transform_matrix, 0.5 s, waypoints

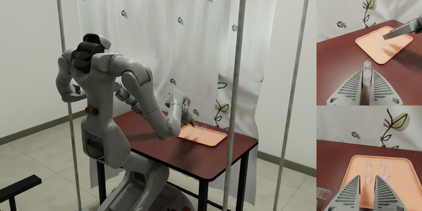R 609 -101 88, 69 13 -71, 18 -98 0, 43. L 527 64 61, 57 -41 -71, -57 -82 1, 25. Camera -930 -1144 890, 72 61 -34, 65 -76 0
right matrix: 0.697 0.178 0.695 0.609 0.123 -0.984 0.129 -0.101 0.706 -0.004 -0.708 0.088; gripper: 0.043
left matrix: 0.587 -0.573 0.572 0.527 -0.403 -0.820 -0.407 0.064 0.702 0.009 -0.712 0.061; gripper: 0.025

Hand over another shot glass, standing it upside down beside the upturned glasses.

right matrix: 0.697 0.176 0.696 0.622 0.124 -0.984 0.125 -0.100 0.707 -0.001 -0.708 0.068
left matrix: 0.586 -0.573 0.572 0.530 -0.403 -0.819 -0.408 0.064 0.703 0.008 -0.711 0.059; gripper: 0.024
